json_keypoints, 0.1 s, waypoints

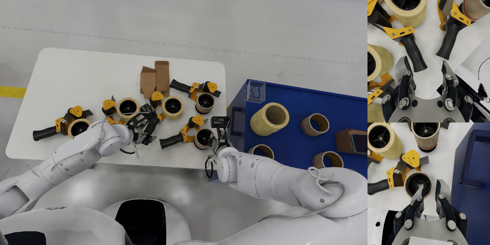R 385 -412 119, 66 3 -75, 2 -100 -2, 25. L 405 -135 106, 30 -52 -80, -78 -62 11, 68. Camera 154 -205 934, 34 -8 -94, -3 -100 8
{"right": {"points": [305.7, -415.9, 209.4, 384.3, -389.8, 119.7, 385.4, -435.0, 118.9]}, "left": {"points": [368.1, -72.5, 201.0, 370.6, -162.5, 110.4, 438.6, -108.2, 100.6]}}

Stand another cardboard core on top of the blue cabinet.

{"right": {"points": [307.6, -415.5, 211.0, 387.2, -390.3, 122.0, 388.3, -434.3, 121.5]}, "left": {"points": [369.1, -97.0, 206.3, 349.7, -181.0, 112.0, 427.8, -141.9, 102.1]}}
